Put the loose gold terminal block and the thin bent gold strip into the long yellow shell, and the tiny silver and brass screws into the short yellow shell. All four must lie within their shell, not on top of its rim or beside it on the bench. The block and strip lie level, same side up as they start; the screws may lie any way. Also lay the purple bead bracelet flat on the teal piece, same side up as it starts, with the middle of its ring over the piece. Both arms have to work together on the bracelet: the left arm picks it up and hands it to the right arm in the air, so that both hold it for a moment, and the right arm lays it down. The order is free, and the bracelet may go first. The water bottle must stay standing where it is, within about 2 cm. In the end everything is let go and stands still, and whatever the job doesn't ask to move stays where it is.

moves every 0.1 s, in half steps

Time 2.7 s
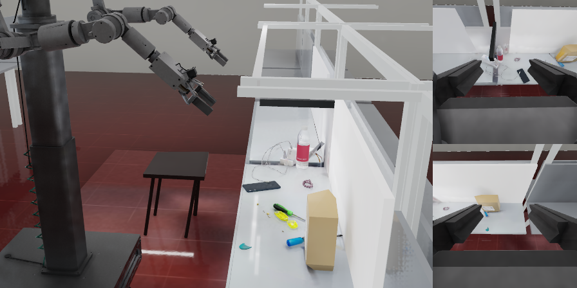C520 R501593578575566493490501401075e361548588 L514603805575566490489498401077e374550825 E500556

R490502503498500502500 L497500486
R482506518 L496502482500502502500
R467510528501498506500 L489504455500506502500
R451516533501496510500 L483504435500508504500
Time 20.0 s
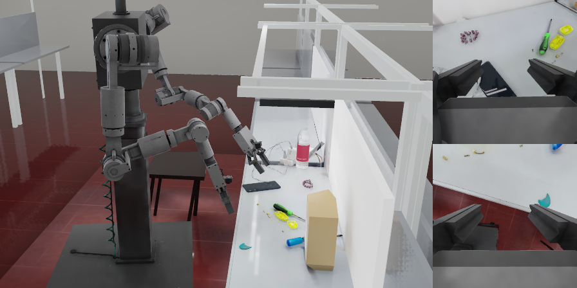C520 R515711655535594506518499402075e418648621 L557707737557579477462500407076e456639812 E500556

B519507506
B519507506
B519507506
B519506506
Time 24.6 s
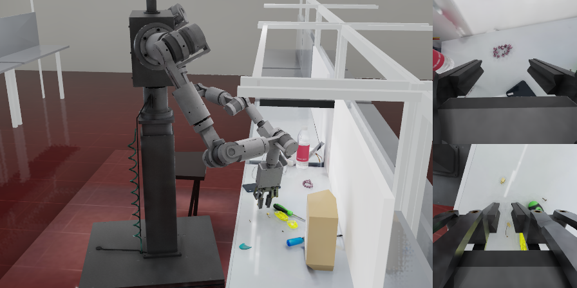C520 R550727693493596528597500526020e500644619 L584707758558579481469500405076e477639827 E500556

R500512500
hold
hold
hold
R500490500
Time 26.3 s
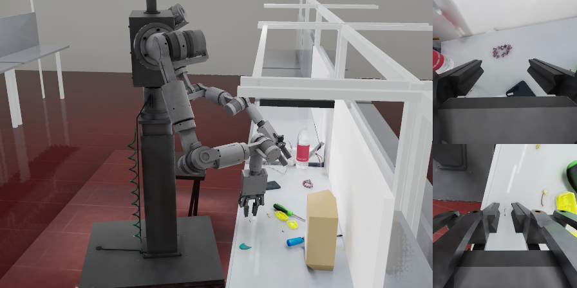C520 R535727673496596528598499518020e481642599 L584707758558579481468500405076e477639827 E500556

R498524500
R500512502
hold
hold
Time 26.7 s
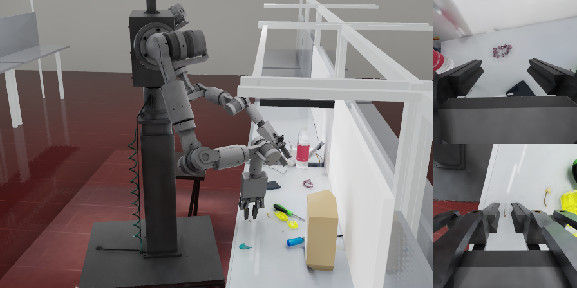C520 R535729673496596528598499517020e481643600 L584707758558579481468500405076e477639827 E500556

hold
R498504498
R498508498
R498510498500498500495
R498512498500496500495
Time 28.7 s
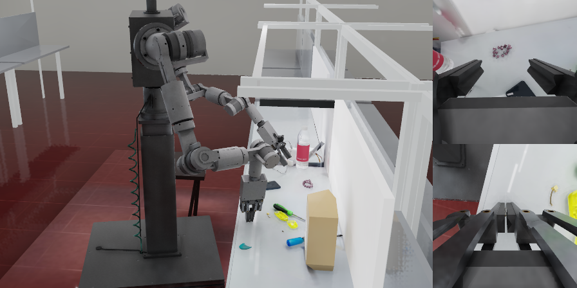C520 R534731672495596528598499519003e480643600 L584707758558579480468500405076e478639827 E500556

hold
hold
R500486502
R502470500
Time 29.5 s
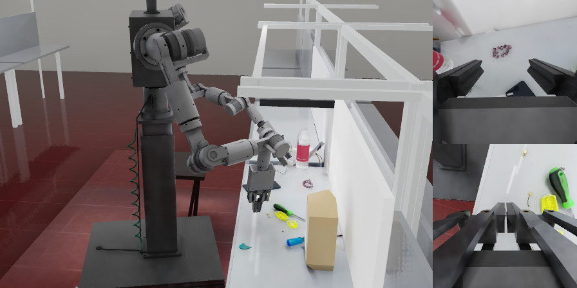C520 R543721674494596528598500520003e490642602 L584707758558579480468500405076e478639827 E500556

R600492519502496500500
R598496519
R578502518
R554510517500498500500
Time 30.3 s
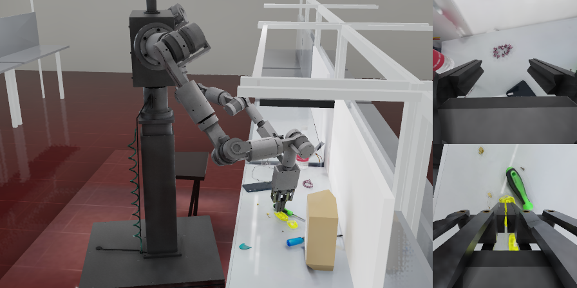C520 R564725680493596528597500523003e507640613 L584707759558579481469500405076e477639827 E500556

R499508504
hold
hold
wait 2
R499504504
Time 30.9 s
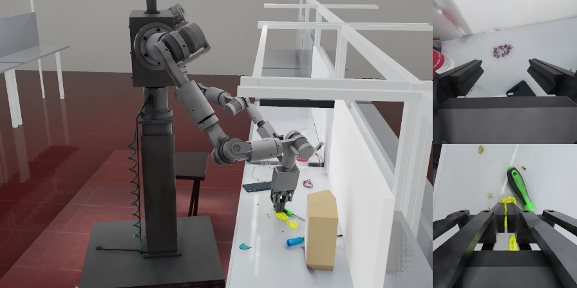C520 R564725680493596528597500523003e507641614 L584707759558579481469500405076e477639827 E500556

R499506506
R497508508
R497510510
R497510510
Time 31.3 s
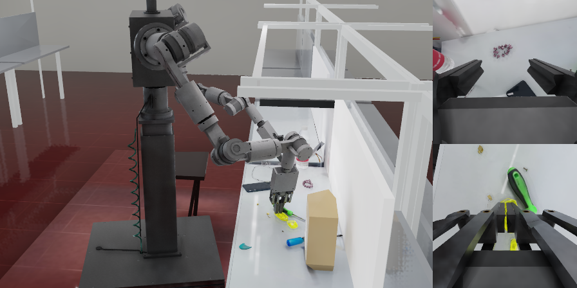C520 R563727681493596528597500523003e507641615 L584707759558579481469500405076e477639827 E500556

R497508506
R500504502500500498514
R500502502500500498508
hold
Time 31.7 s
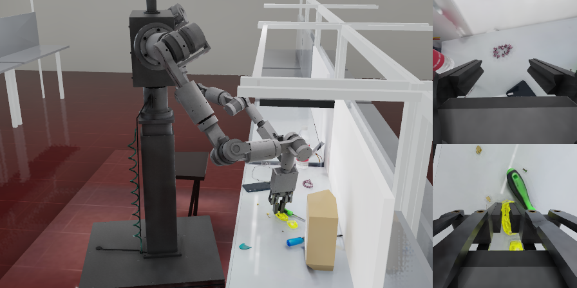C520 R563728682494596528597499523012e506641615 L584707759558579481469500405076e477639827 E500556

hold
hold
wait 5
R500490500
R500480498
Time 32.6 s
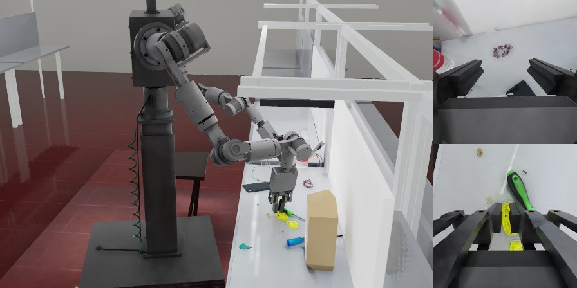C520 R563727683494596528597499523011e505642616 L584707759558579481469500405076e477639827 E500556

R490472515502510500500
R480466532506522501500
R465476554510536501500
R450490572512548502500
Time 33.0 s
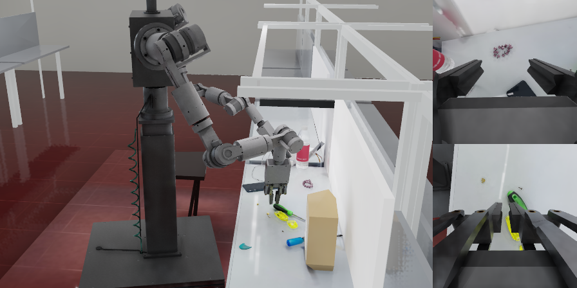C520 R558721691500594534600499500011e497644617 L584707759558579481469500405076e477639827 E500556

R443498579514552500507
R441500581514552498507
R451510562510542497507
R461518549508532497500
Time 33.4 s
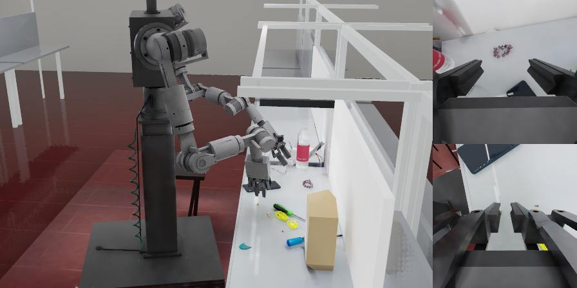C520 R547721706515590540594499466018e477649624 L584707759558579481469500405076e477639827 E500556

R480528528504516499500
R493536507
R500530502
R500522500
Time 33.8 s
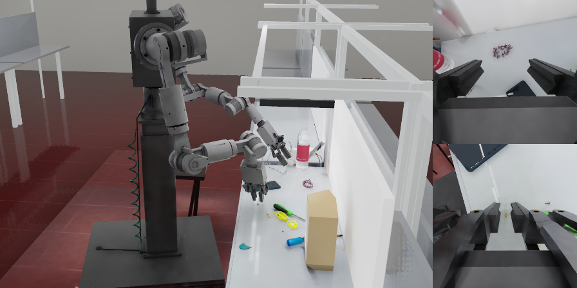C520 R546727708518590540592499461018e471650626 L584707758558579481469500405076e477639827 E500556

R500510500
hold
hold
hold
R500504500500498500500
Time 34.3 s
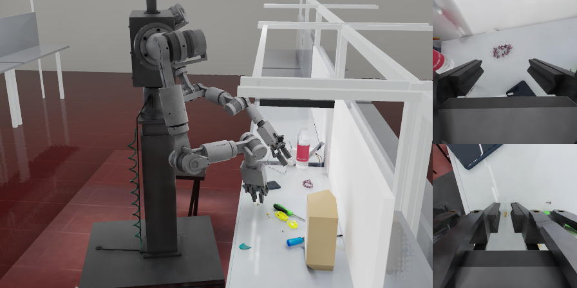C520 R546728708518590540592499461018e471650626 L584707758558579481469500405076e477639827 E500556

R500506500500496500500
R500510500500496500500
R500512500500496500500
R498510500
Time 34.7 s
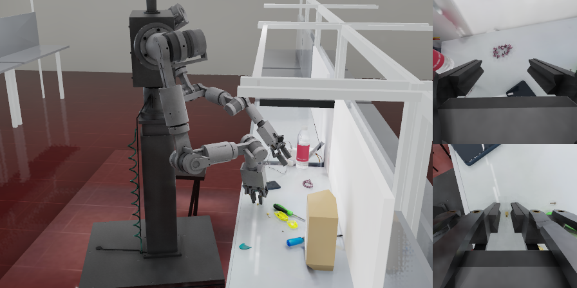C520 R545730708516590540593499464018e472650626 L584707758558579481469500405076e477639827 E500556

R500508500
R500504500500500500495
R500502500500500500495
R500502500500500500495
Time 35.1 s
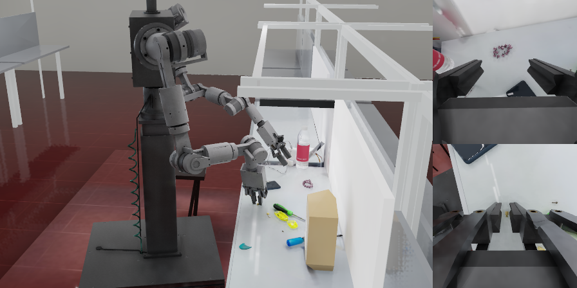C520 R545731708516590540593499464013e472650626 L584707758558579481469500405076e477639827 E500556

R500500500500500500495
R500500500500500500495
R500502500500500500495
R500502500500500500495
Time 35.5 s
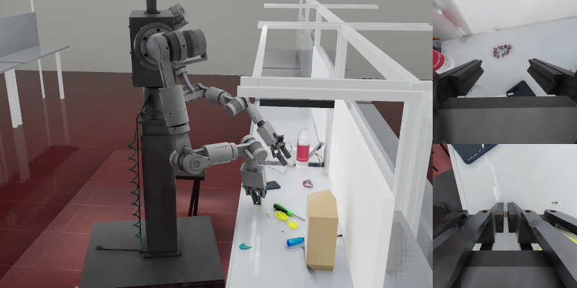C520 R545731708516590540593499464005e472650626 L584707758558579481469500405076e477639827 E500556

R500500500500500500495
hold
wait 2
R500502500500500500509
hold
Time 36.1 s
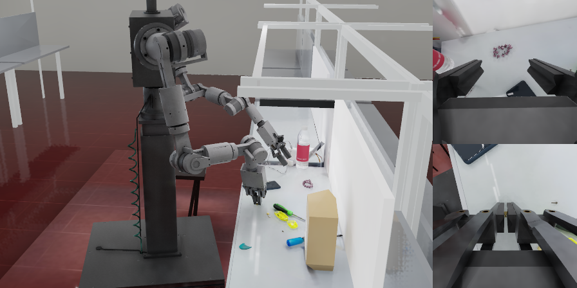C520 R545731708516590540593499464004e472650626 L584707758558579481469500405076e477639827 E500556

hold
hold
R500486500
R500470500
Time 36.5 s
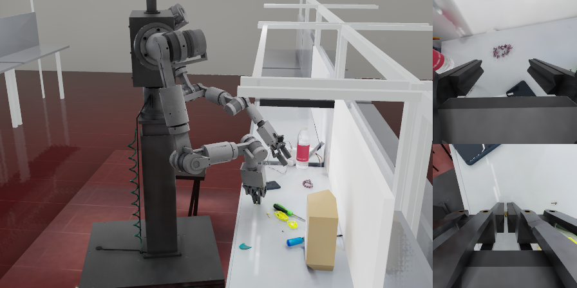C520 R545729708516590541593500464004e472650626 L584707758558579481469500405076e477639827 E500556

R508458485500512500500
R516452470500524500500
R527468447500544500500
R540486429500562500500
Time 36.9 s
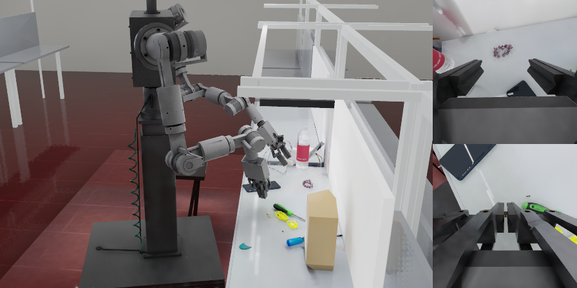C520 R550720702524590537585499447004e468650625 L584707759558579481469500405076e477639827 E500556

R543498419500568500500
R543502417500568500500
R540508429498560500500
R536512442498550500500
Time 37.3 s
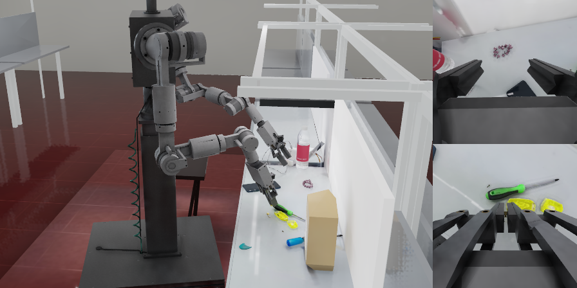C520 R560721683540590519545499411004e458649633 L584707759558579481469500405076e477639827 E500556

R524518469500528500500
R515522492500510500500
R510518499e513504490
R508514501e513504481
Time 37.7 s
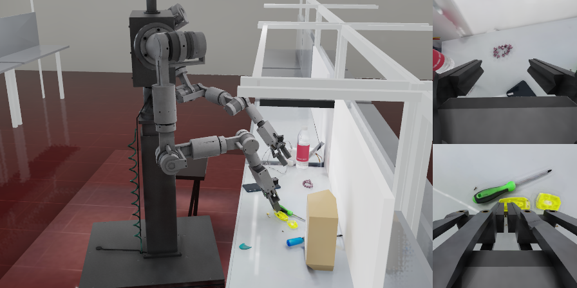C520 R563725681541590515536499407004e458649635 L584707759558579481469500405076e477639827 E500556

R504508499
hold
hold
hold
R506504501
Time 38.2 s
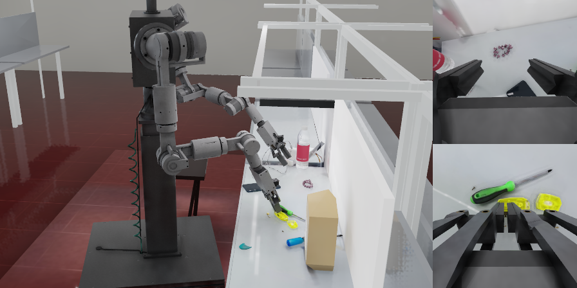C520 R563725681541590515536499407004e460649635 L584707759558579481469500405076e477639827 E500556

R512506504
R519508507
R523510509
R519508507
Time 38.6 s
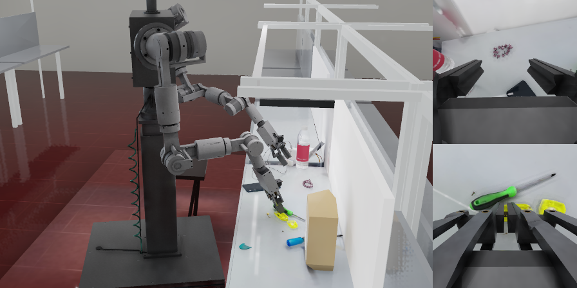C520 R567727683541590515536500407004e463650636 L584707759558579481469500405076e477639827 E500556

R515506506e519502494
R510504501500500500514e511502491
R504500501500498500508
hold
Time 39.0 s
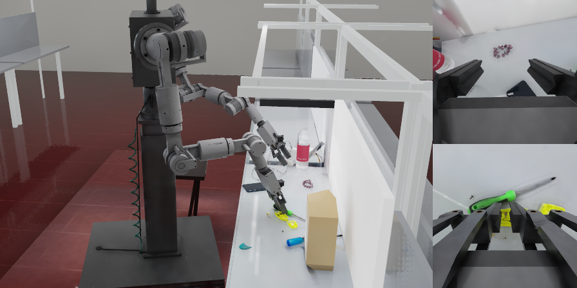C520 R568728683541590515536499407014e465650635 L584707759558579481469500405076e477639827 E500556

hold
hold
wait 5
R500492500
R500482500
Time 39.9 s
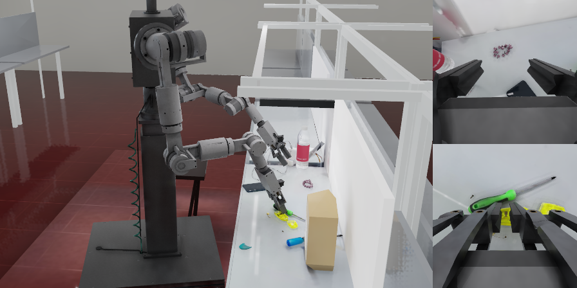C520 R568727683540590515537500407013e465650635 L584707759558579481469500405076e477639827 E500556

R501472508500512500500
R502466516500524502500
R502476534499542506500
R504490543499558510500
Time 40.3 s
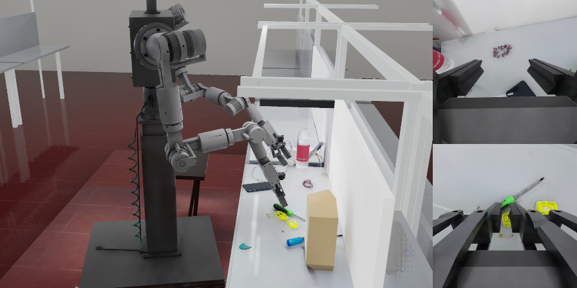C520 R569721686541591504511500401013e467649649 L584707758558579481468500405076e477639827 E500556

R503496557499568510504e548482609
R504498563501572510500e564476595
R508496551501564508505
R506496549503558508500
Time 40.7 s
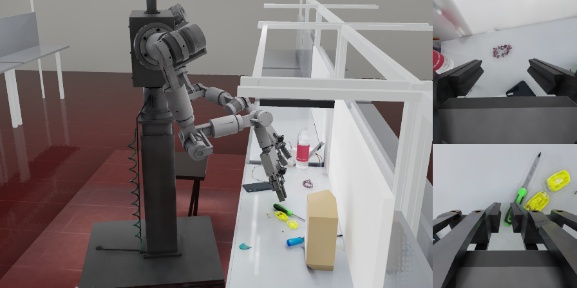C520 R570721697531594486459500409016e477644670 L584707758558579481468500405076e477639827 E500556

R505502537503540506500e558480536
R501510524502522502500e546496500
R503518506500510500500
R502522502
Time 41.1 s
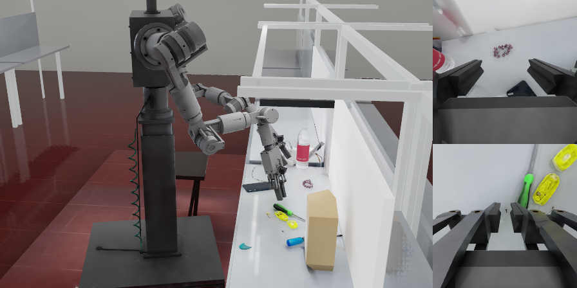C520 R569723702527595483446500416017e485641674 L584707759558579481469500405076e477639827 E500556

R500520500e521508477
R500516500e526510471
R503508496
hold
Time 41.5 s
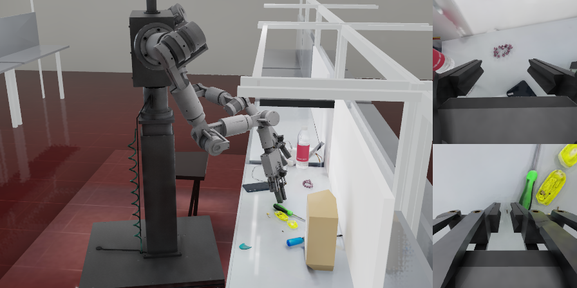C520 R570726703527595483446500416017e488643670 L584707759558579481469500405076e477639827 E500556

hold
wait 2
R502502498498498502500
R503506496498496502496e519506480
R503510496e520508472
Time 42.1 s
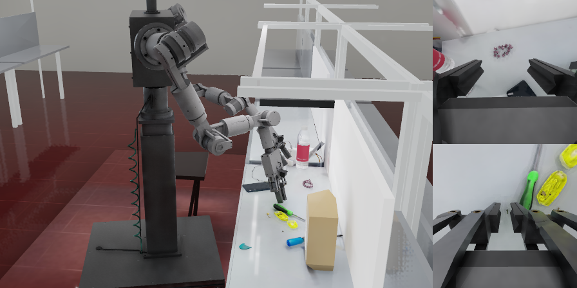C520 R570727702526595483447500415015e490643668 L584707759558579481469500405076e477639827 E500556

R501516494
R502520498
R500518500
R500516500e515504482
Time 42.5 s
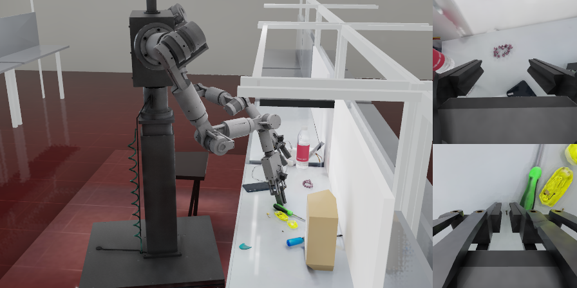C520 R570730702526595483447499415013e491643667 L584707759558579481469500405076e477639827 E500556

R500512500e517504478
R504508497
R502506498
R500506500
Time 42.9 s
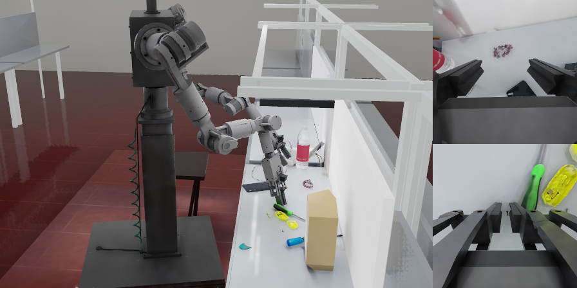C520 R570731702526595483447500415013e494643664 L584707759558579481469500405076e477639827 E500556

R500504500500500500495
R500502498500500500495e508504489
R500502498500500500495e508502489
R500502498500500500495
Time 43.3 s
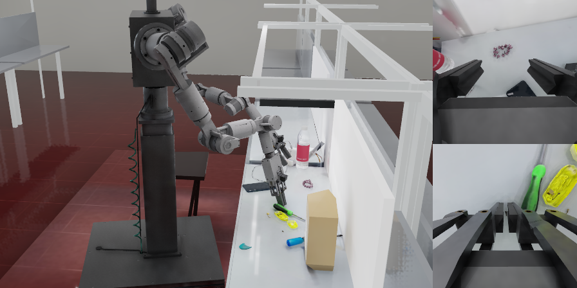C520 R571731702527595483447500415004e495644663 L584707759558579481469500405076e477639827 E500556

R500502498500500500495
R498502502
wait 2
R500500500500500500509
hold
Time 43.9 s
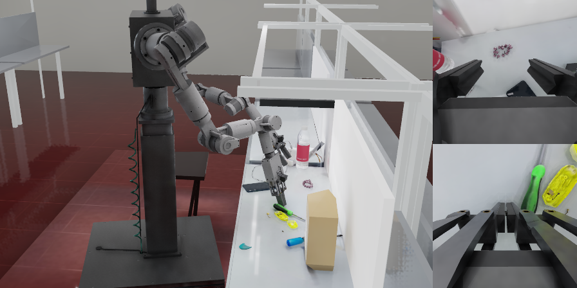C520 R571731702527595484447500415003e495644663 L584707759558579481469500405076e477639827 E500556

hold
hold
R500486498
R500470500
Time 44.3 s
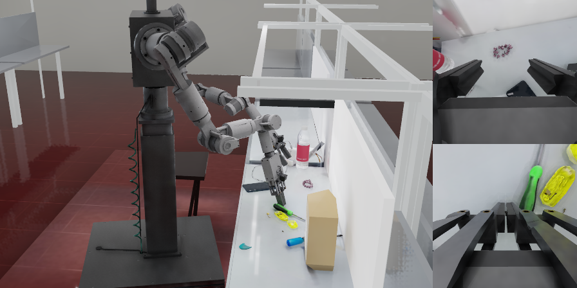C520 R570730702527595483447500415003e495644662 L584707759558579481469500405076e477639827 E500556

R510454485500492500500
R518446470500486500500
R530464441500474500500e520512428
R538484422500464500500e521514400
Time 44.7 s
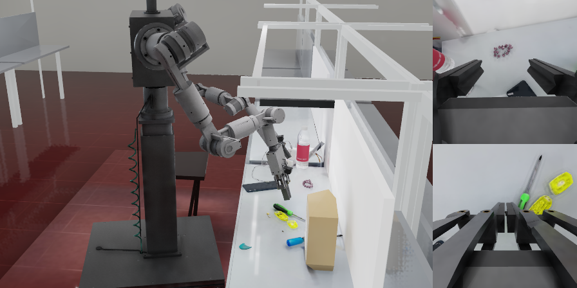C520 R575720697529595487459501409003e496645655 L584707759558579481469500405076e477639827 E500556

R533496403500460500500
R523502390500454500500
R509502384500454500500
R497502387500458500500
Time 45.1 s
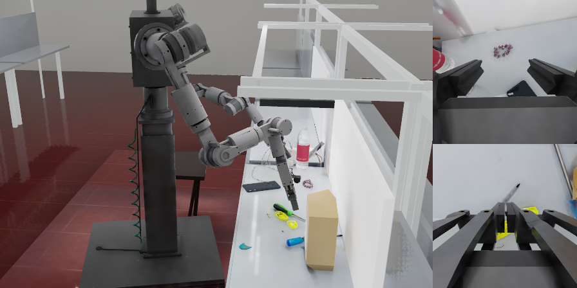C520 R579720672531595498496499400003e496646625 L584707759558579481469500405076e477639827 E500556

R486508405500466500500
R482512421500472500500
R482518453500484500500
R482522482e475502489
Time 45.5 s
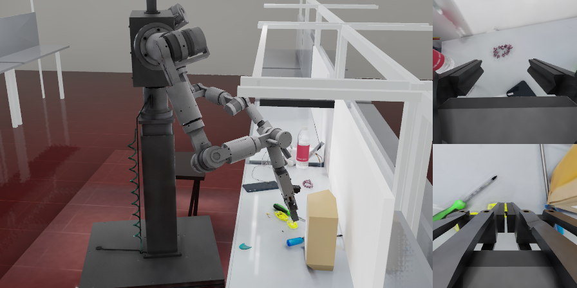C520 R576723657531595503513499401003e490644608 L584707758558579481468500405076e477639827 E500556

R493520493e485506504
R500516498
R502508500
hold
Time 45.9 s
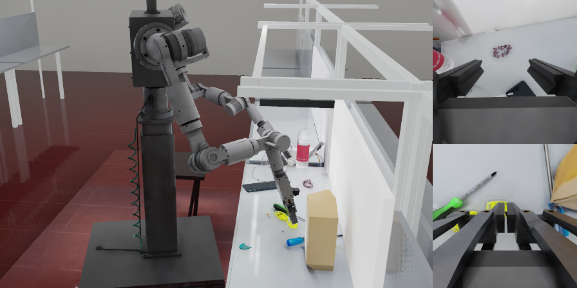C520 R576725657531595503512499401003e489644608 L584707758558579481468500405076e477639827 E500556

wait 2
R502502500
R506506501
R510508501
R512510504
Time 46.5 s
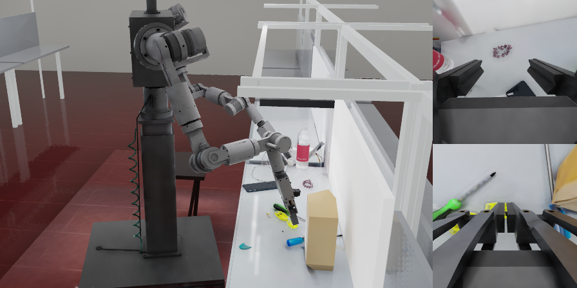C520 R577726657531595503512499401003e489644609 L584707758558579481468500405076e477639827 E500556

R510508503
R508506501
R504504501500500500514
R500502500500500500508
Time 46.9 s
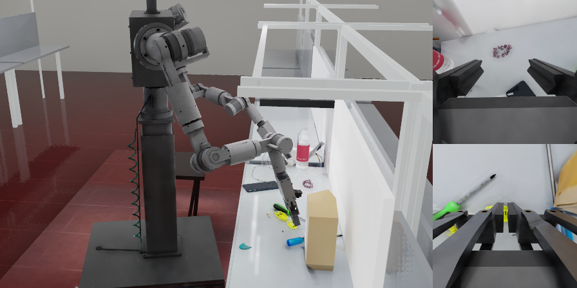C520 R578727657531595503512499401009e490645609 L584707758558579481468500405076e477639827 E500556

hold
hold
hold
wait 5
R500492500
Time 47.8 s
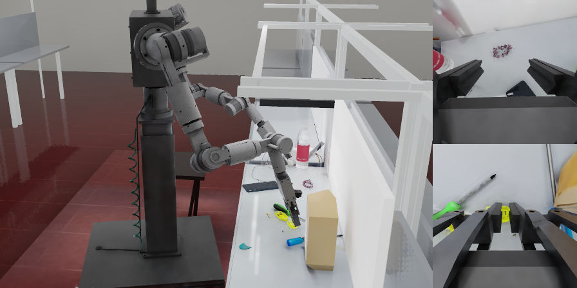C520 R578727657531595503512499401012e490645609 L584707758558579481468500405076e477639827 E500556

R500480500
R496472498498510500500
R493466495500520500500
R485476490500540500500
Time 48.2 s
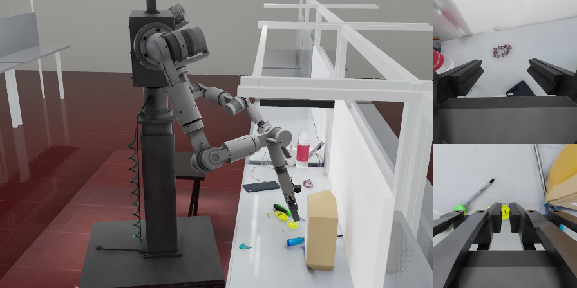C520 R577721657532595499500499400012e490645612 L584707758558579481468500405076e477639827 E500556

R480492485500556500500
R472498484500566500504
R470500482500572500500
R468500484500574502506
